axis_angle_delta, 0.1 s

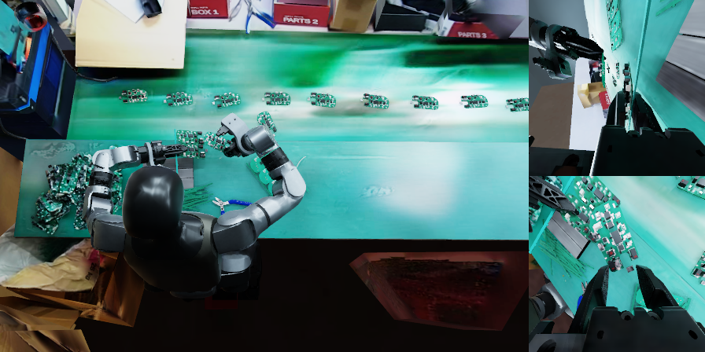R 286 -112 81, 13 50 -85, 69 -67 -28, 37. L 287 24 69, 27 -89 -37, -9 36 -93, 7. Camera -197 -206 1360, 30 0 -95, -1 -100 0

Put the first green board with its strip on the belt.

right position: 2.7 -0.7 -1.0; rotation: -0.38 -0.03 -0.92 11.5; gripper: 0.0
left position: 0.0 0.0 0.0; rotation: -0.93 0.01 0.36 0.1; gripper: 0.0
